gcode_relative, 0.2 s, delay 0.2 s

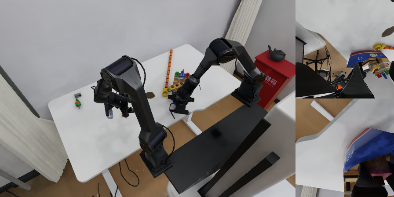R 208 -46 78, 36 -35 -86, 70 71 1, 31. L 266 240 177, -7 -63 -78, 92 -35 20, 52. Camera -257 508 932, 53 -37 -77, -57 -82 0

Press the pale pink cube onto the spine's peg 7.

T1 G91 G1 X-1.0 Y0.6 Z-1.3 A0.0 B0.0 C0.0 S45.9
T2 G91 G1 X0.0 Y0.0 Z0.0 A0.0 B0.0 C0.0 S51.5
